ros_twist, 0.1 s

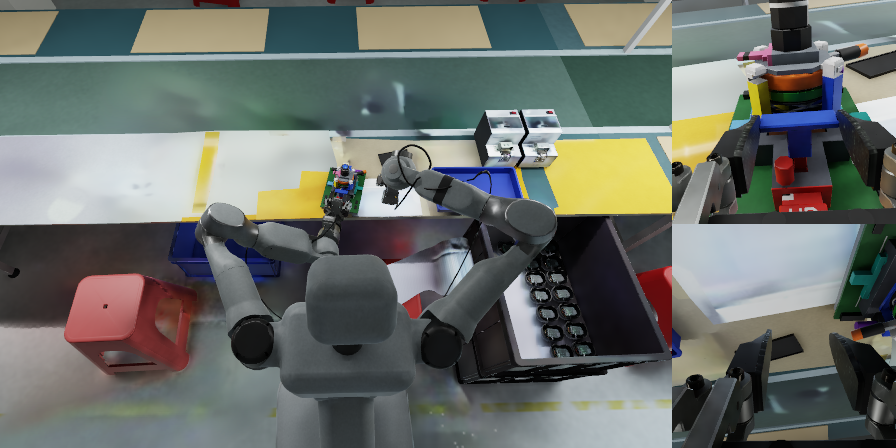R 581 -170 171, 50 -2 -86, 17 98 8, 41. L 605 -8 86, 94 -21 -27, -22 -98 0, 50. Camera -160 26 1257, 47 -1 -88, -2 -100 0

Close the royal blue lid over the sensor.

right_twist: {linear: {x: 0.000, y: 0.000, z: 0.000}, angular: {x: 0.00, y: 0.00, z: 0.00}}
right_gripper: {position: 0.040}
left_twist: {linear: {x: -0.009, y: -0.006, z: -0.013}, angular: {x: -0.02, y: 0.09, z: -0.08}}
left_gripper: {position: 0.063}
